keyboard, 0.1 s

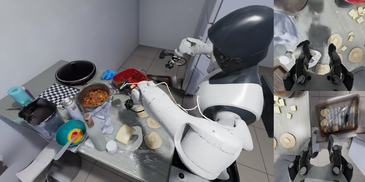R 259 645 899, -38 92 12, 33 2 94, 49. L -41 616 491, -30 85 43, 81 0 59, 50. Camera 1045, 0 71 70, 100 0 0

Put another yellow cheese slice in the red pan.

L> f1
